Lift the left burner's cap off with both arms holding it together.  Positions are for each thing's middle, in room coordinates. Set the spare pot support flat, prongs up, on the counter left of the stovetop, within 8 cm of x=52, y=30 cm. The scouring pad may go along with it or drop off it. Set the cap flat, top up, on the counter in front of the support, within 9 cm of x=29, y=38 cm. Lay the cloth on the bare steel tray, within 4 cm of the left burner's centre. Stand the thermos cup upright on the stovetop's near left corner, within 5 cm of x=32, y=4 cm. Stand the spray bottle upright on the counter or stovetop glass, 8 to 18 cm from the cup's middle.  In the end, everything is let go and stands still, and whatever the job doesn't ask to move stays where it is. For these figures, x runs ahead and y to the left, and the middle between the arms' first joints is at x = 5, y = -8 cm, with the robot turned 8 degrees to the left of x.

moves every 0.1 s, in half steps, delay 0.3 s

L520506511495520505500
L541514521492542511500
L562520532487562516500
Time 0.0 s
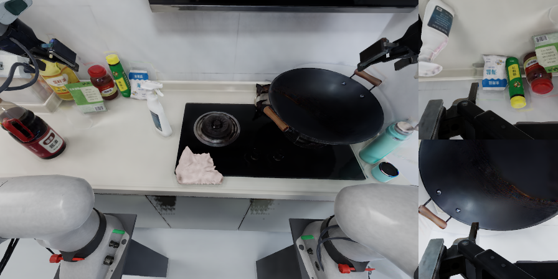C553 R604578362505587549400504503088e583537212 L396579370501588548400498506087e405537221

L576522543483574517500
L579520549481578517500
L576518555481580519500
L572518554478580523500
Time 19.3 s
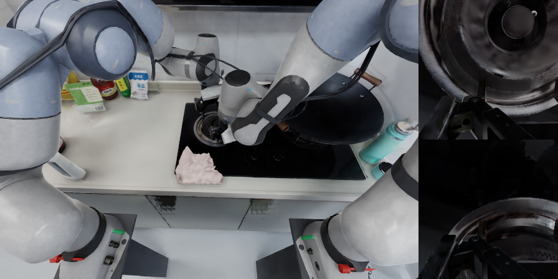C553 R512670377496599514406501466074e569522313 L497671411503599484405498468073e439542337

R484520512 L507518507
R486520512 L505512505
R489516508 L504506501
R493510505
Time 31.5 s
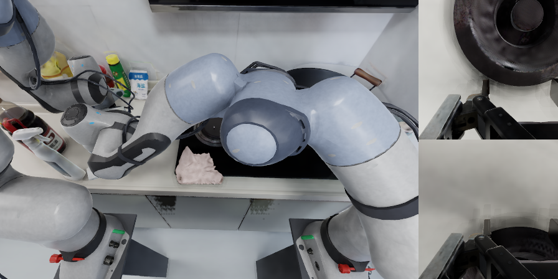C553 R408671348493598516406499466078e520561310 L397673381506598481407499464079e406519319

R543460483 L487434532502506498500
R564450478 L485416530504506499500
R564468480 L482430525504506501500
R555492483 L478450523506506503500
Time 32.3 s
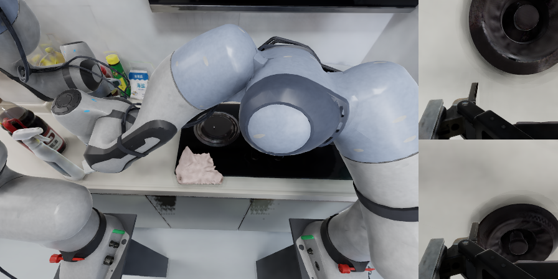C553 R413657348493598520406500466087e525550308 L399662383509598480406502465087e405516312

R503518494 L479494515503504505500
R498506502 L485494516
R495498505 L492496515
R493496505 L494498509
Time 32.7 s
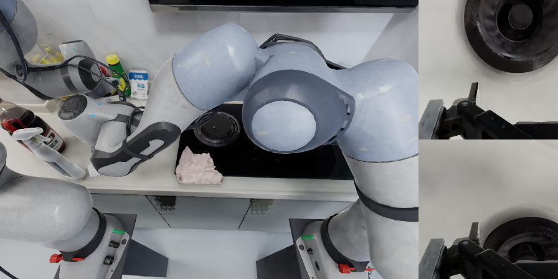C553 R416662345494598518406501467087e526549308 L397662383507598480406500467087e405516311

R493498503 L499502506
R493498503 L500502502
R496498501
R496500501
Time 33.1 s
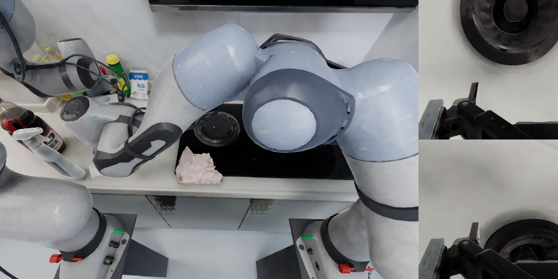C553 R416662346494598519406500466087e526549309 L395661385507598481406500467087e405516311

R496500501
R496500501
hold
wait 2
R500504500
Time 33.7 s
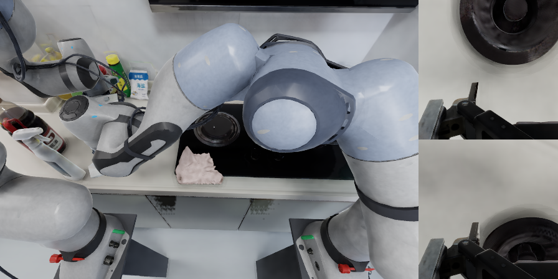C553 R415661346493598519406500466087e526549309 L395661385507598481406500467087e405516311

hold
hold
hold
hold
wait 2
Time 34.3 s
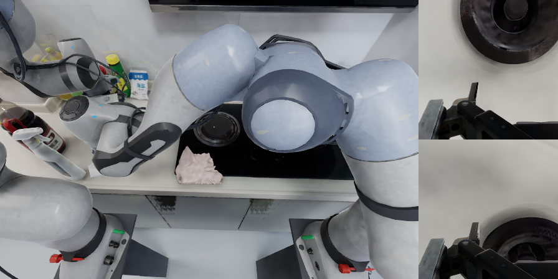C553 R415662346493598519406500466087e526549309 L396661385507598481406500467087e405516311

R534484503498502500500 L527490494504524499500
R567470509 L554478491510548500500
R611450514498506502500 L578466484514568498500
R647432516496506501500 L593454477517578497500
R670420511495506503500 L594446469519582495500
R683418505493506503500 L591444464521582493500
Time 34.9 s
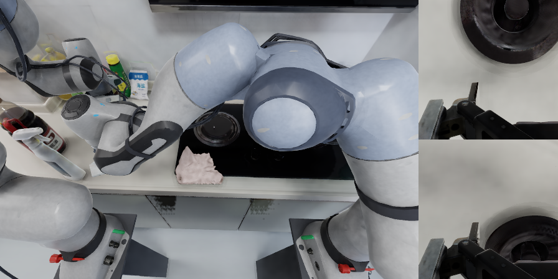C553 R419661348494598519405500468087e529546309 L400661386503599483401500484087e406515309

R689420498493506503500 L585448461521584493500
R689424496493506503500 L582452459521584495500
R687426496493506503500 L580458456517584497460
R683428497493504505500 L580462454513584496460
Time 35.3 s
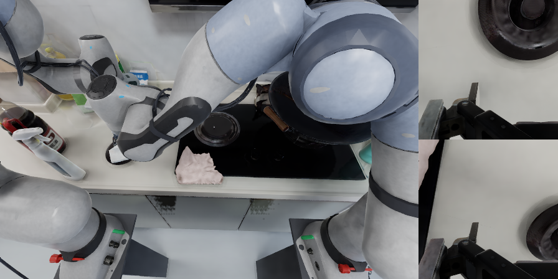C553 R439650353494598518404499471087e542532307 L415655384500600492403502525087e408513301

R681428499495506505500 L578468454507586495460
R678428503497506506500 L576472454505586497463
R678428503497506506500 L574478453503586496478
R676428502499506508500 L573482449502586498487
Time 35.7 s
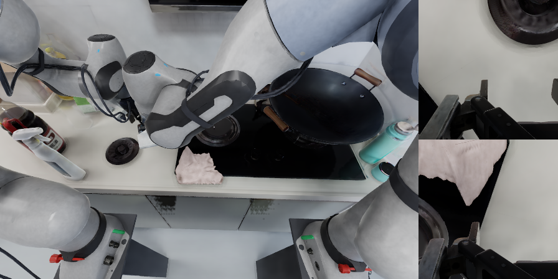C553 R462640356494599515403498474087e558520298 L427651380499600498422500563054e408511293

R676428504499508506500 L571486447500586498500
R677428507499508506500 L570488444500586498500
R678430505497508506500 L568488444501586496500
R676430502497508506500 L566490444501586496500
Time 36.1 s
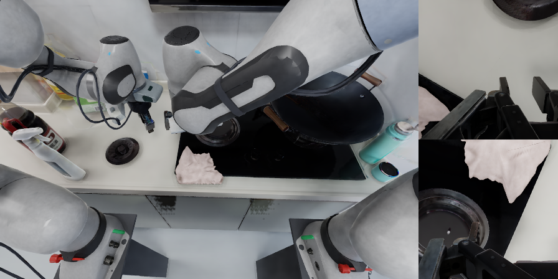C553 R483630359493599514403497477087e571513285 L438650374499600499456500590032e408510289

R675436498497510508500 L566490444501586496500
R674442492496510510500 L568490444501586496500
R672450487496508510500 L568490444501586496500
R671456483496508510500 L570490444501586496500
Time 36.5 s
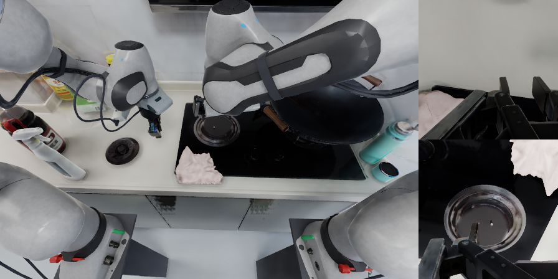C553 R507620363495599513402497480087e582510271 L448651368498600499499501600032e409510288

R668466479496508512500 L568492444501584496500
R664472474496508512500 L568492444501584496500
R663480472496506512500 L568494444499584496500
R663486470498506512500 L568494446499586496500
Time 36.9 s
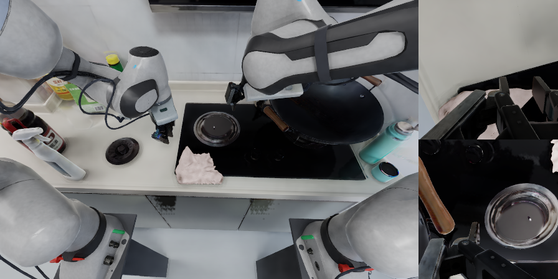C553 R532613365495599512401497485087e591512258 L458652361498600500542501591032e409510287

R663492470498506510500 L568496446499586496500
R663498468500504510500 L569498448499586496500
R661500467501504508500 L569500448499584496500
R657502467501504508500 L571502449496584497500
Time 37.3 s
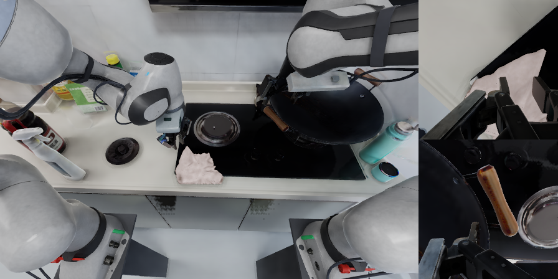C553 R557610365493599509401494490087e596515248 L468652354498600501576501565032e410510286

R654502464501504508500 L573504451496584497500
R650500464501504508500 L574506453496584499500
R646500459500502510500 L576506458496582499500
R643500454500502510500 L575508460496578499500
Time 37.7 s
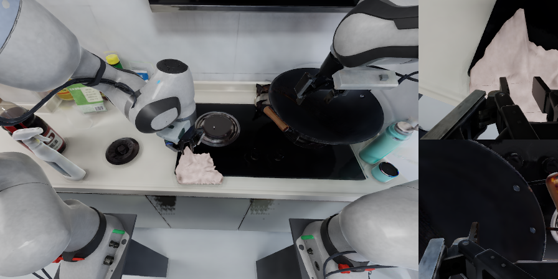C553 R582609363493599508400493494087e597517241 L477651347499600502597500526032e411510286

R640496448502504512500 L555508472496554499500
R637492441504506513500 L537508484496530499500
R633490432508508515500 L521506493496514499500
R626490425511510518500 L512504498496508499500
